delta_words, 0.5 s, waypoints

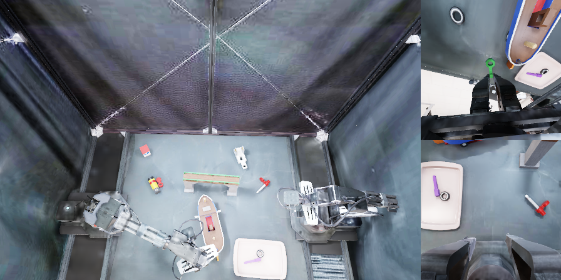R 332 1026 218, -34 94 1, 3 0 100, 38. L -22 1157 26, 6 100 -4, 90 -4 43, 7. Camera 1251, 1 90 44, 100 -1 0

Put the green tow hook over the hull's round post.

R left 1 up 1 near 1 tipaway 0 close 1 L right 57 up 33 away 37 tipaway 2 cw 7 tipright 1 close 7
